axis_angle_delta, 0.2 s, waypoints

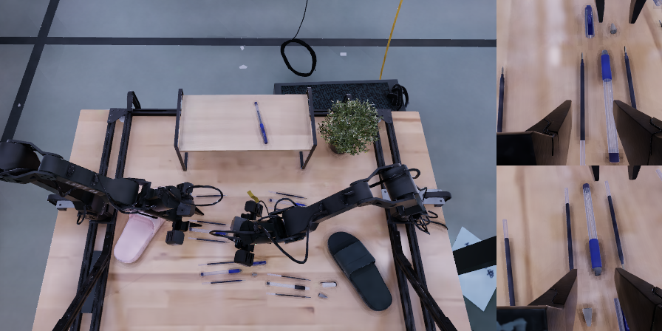R -71 58 49, 13 68 -72, 98 -19 0, 25. L -32 157 57, -7 -68 -73, -99 11 0, 28. Camera -300 20 1051, 41 -1 -91, 0 -100 1

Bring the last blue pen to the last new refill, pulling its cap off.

right position: 4.5 -0.2 2.0; rotation: -0.12 0.08 -0.99 12.1; gripper: 2.6
left gripper: 2.8
